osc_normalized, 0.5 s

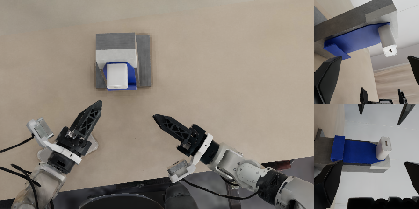R 254 -50 122, 59 80 11, -19 1 98, 80. L 277 78 149, 86 -51 -8, -12 -34 93, 80. Camera 81 -36 935, 24 -1 -97, -6 -100 0

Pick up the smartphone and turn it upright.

[0.000, 0.000, 0.000, 0.000, 0.000, 0.000, -0.99, -0.101, 0.164, -0.144, 0.526, -0.153, -0.147, -1.00]
